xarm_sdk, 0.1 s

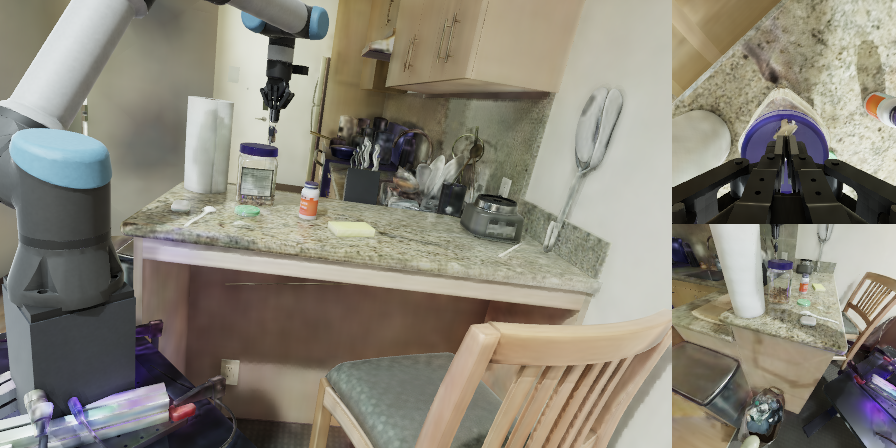R 657 315 265, 0 -1 -100, 5 -100 0, 3. Camera -202 -661 346, 75 59 -29, 65 -75 15
arm.set_servo_cartesian([657.3, 315.4, 264.6, 179.7, 0.3, 2.8])
arm.set_gripper_position(29)

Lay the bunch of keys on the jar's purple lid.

arm.set_servo_cartesian([645.3, 315.3, 257.3, 179.7, 0.3, 2.8])
arm.set_gripper_position(0)
